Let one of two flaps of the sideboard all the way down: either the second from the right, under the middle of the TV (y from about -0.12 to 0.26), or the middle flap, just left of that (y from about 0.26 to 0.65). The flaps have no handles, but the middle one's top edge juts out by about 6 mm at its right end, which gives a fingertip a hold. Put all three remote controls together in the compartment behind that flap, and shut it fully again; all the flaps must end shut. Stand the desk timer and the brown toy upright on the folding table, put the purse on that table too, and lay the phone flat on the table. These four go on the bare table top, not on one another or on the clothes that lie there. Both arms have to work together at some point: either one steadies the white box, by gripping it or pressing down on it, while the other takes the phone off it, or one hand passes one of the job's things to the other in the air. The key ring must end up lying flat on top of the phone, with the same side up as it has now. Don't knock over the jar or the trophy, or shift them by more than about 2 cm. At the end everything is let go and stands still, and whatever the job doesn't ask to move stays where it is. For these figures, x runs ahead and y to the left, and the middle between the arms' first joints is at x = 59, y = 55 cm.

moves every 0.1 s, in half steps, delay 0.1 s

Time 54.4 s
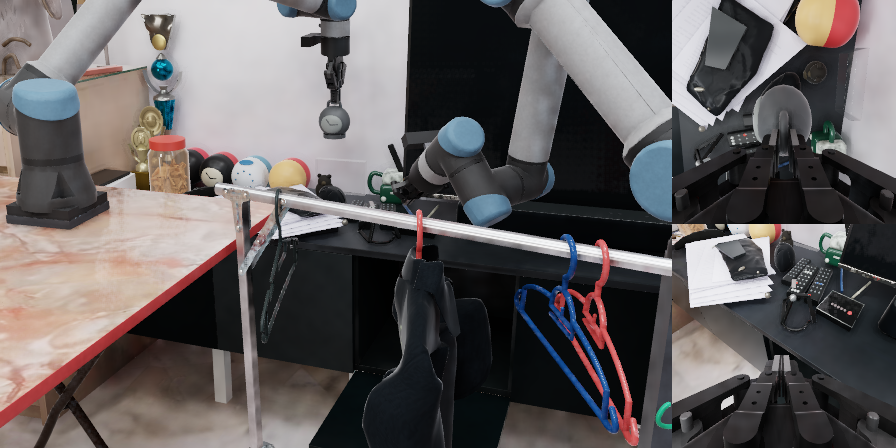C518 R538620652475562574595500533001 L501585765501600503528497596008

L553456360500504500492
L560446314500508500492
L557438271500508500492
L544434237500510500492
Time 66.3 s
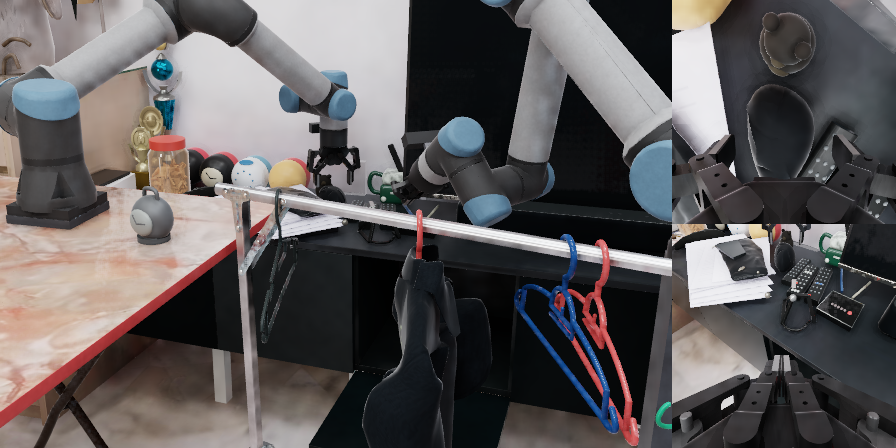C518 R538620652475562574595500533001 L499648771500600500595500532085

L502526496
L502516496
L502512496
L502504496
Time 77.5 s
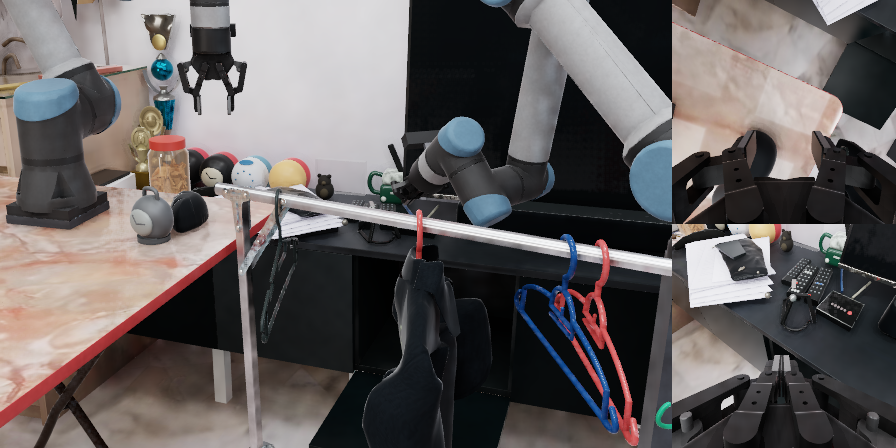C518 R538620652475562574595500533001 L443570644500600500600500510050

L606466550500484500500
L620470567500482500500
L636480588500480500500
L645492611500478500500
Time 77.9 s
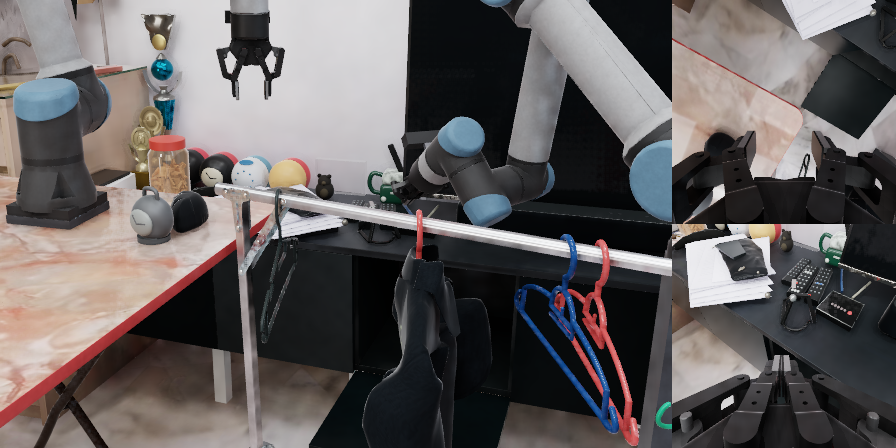C518 R538620652475562574595500533001 L464564656500600500598500521050

L650508636500476500500
L647526661500474500500
L639548687500474500500
L622570709500474500500
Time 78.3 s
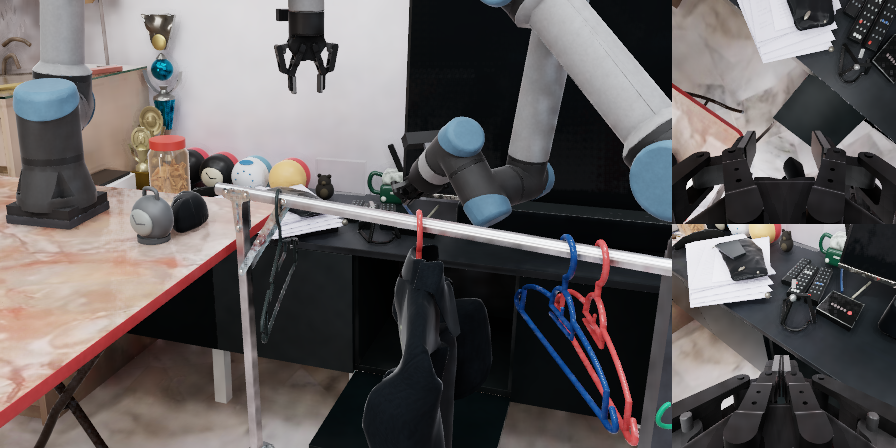C518 R538620652475562574595500533001 L491568683500600500593500536050

L602592726500474500500
L577610739500474500500
L550626744500476500500
L523638741500476500500
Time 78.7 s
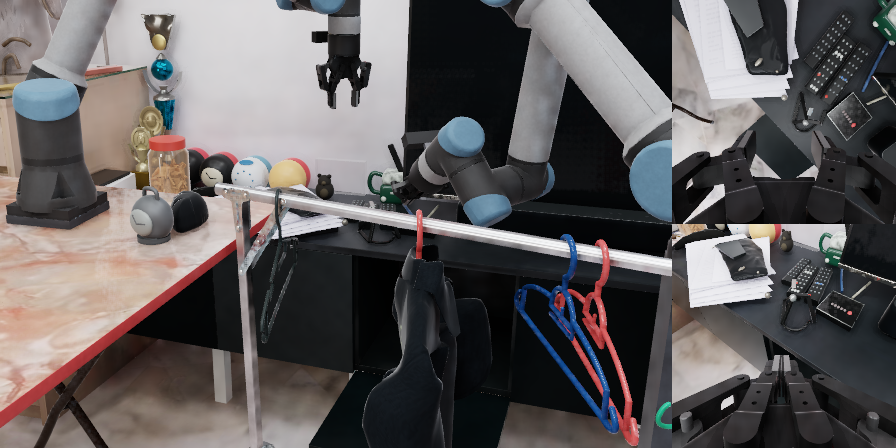C518 R538620652475562574595500533001 L507586726500600500586500551050

L496646732500476500500
L472648716498478501500
L454644694498480501500
L444634670500484500500
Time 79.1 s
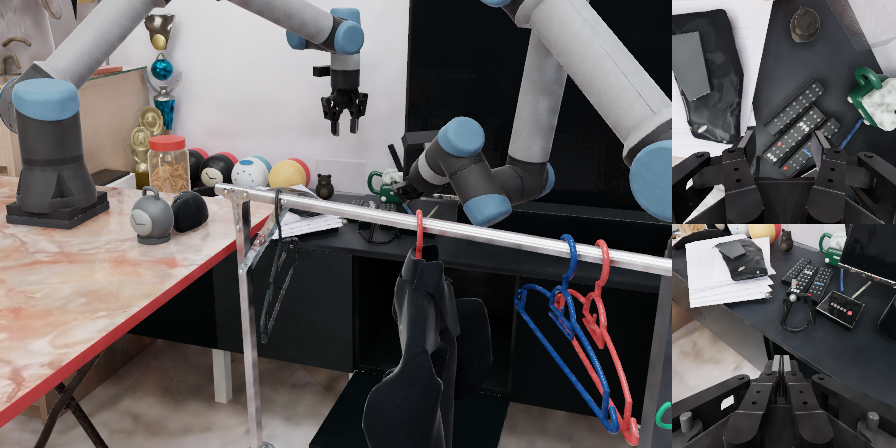C518 R538620652475562574595500533001 L504612767500600500578500562050

L441620641500486500500
L444602611500488500500
L455578579498490501500
L470550547500494500500
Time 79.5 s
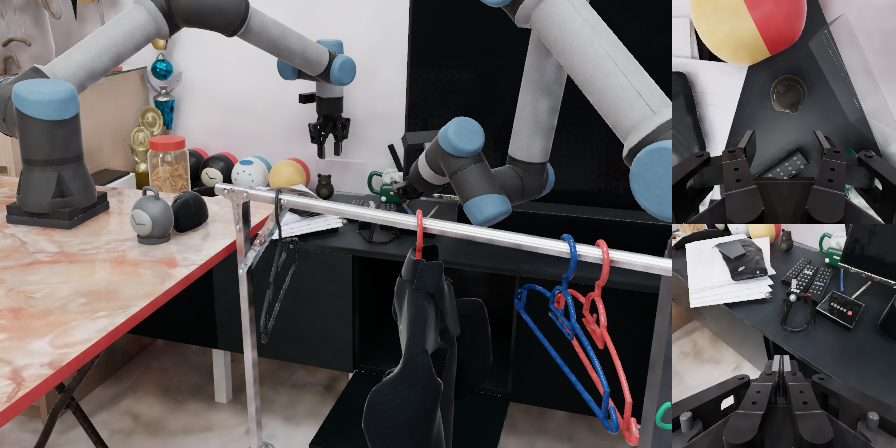C518 R538620652475562574595500533001 L494631789500600500573500569050

L486524520
L496508505
L498506501
L497506499
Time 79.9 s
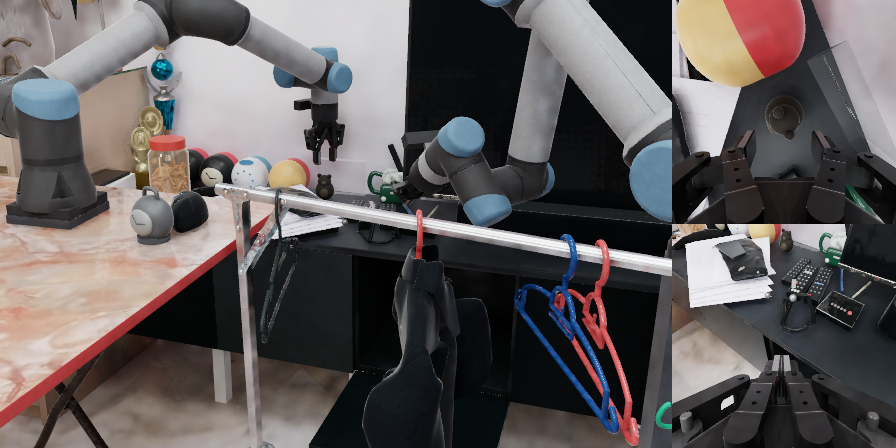C518 R538620652475562574595500533001 L493633791500600500572500569050

L497506499
L497504499
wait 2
L500514500
L501526502
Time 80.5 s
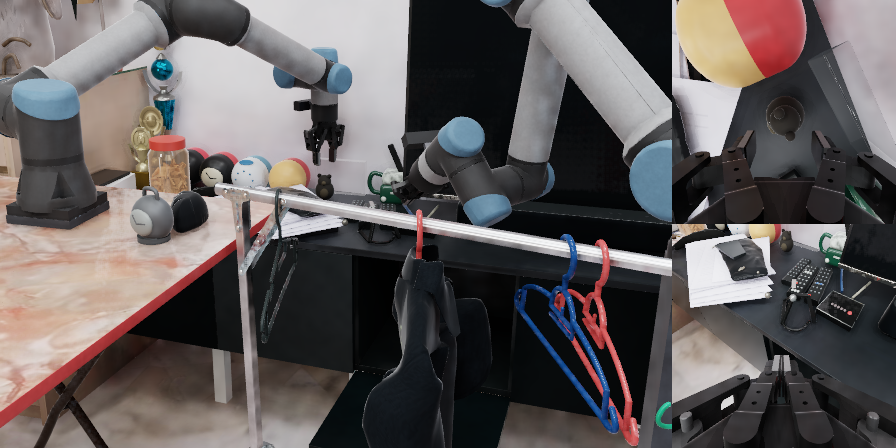C518 R538620652475562574595500533001 L493634791500600500572500569050

L501534502
L503532501
L503522501
L503522501
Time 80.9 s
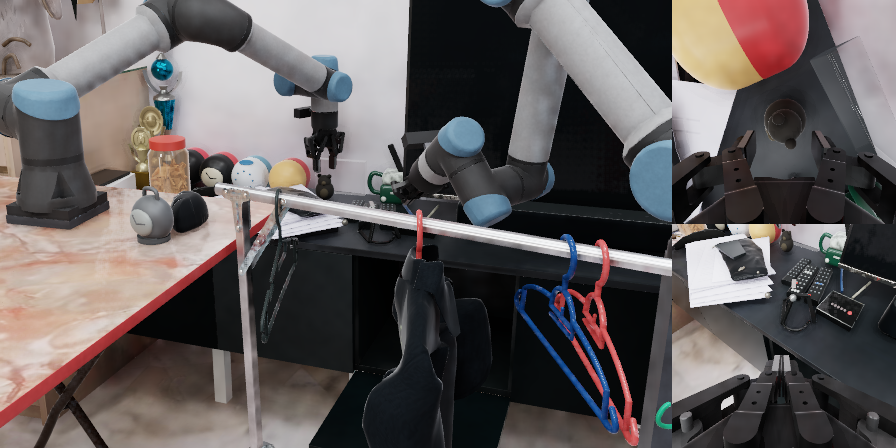C518 R538620652475562574595500533001 L493640791500600500572500569050

L503524501
L503532501
L503528501
L502524499
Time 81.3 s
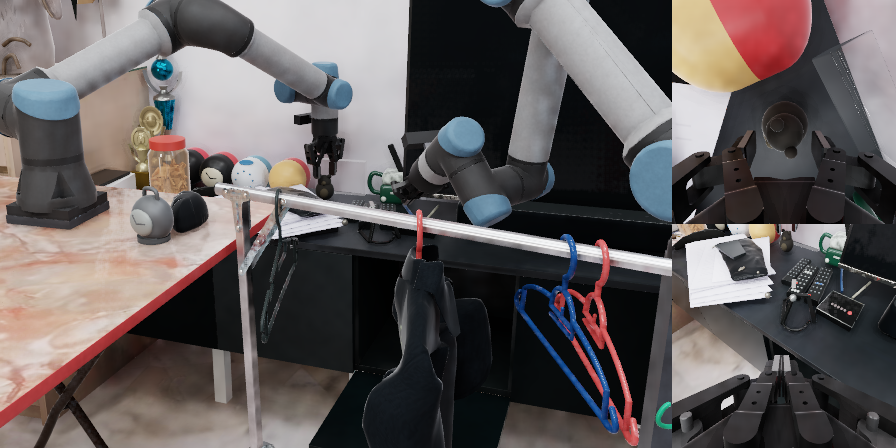C518 R538620652475562574595500533001 L493645792500600500572500569050

L500516500
L500510500
L502506499
hold
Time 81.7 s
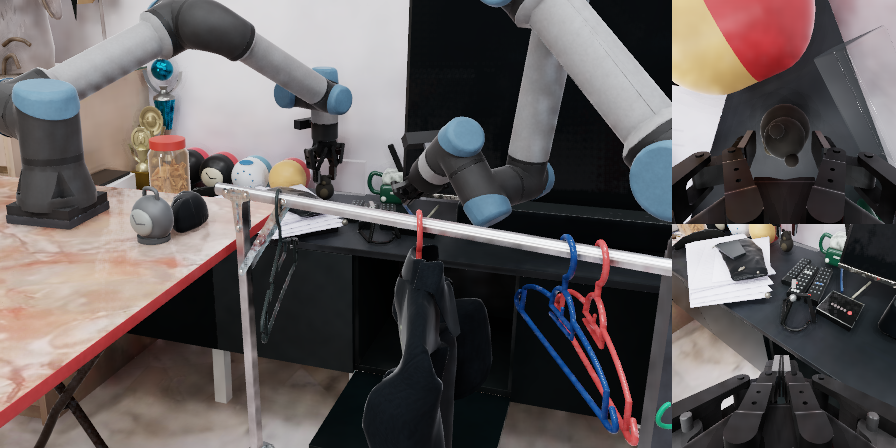C518 R538620652475562574595500533001 L493647792500600500572500569050

L502502499501500502460
L503500501501500502460
L502498499500500500460
L502500499500500500467
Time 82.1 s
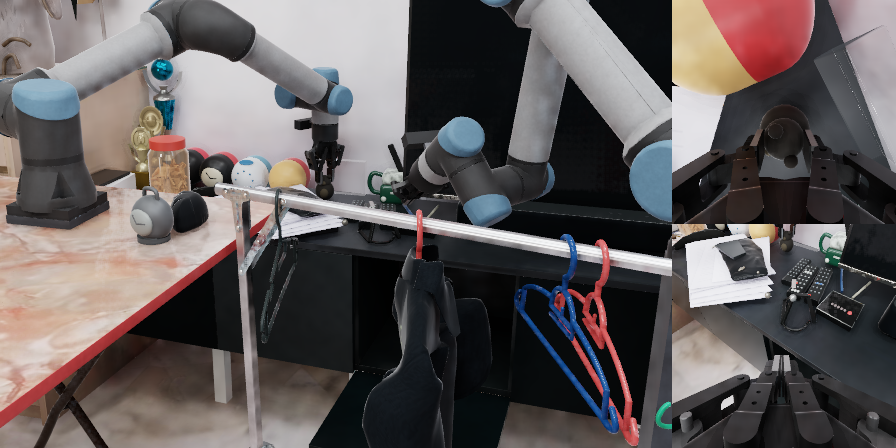C518 R538620652475562574595500533001 L493647792500600500572500569027

L499500498500500500473
L501498502500500500473
L500498500500500500473
hold
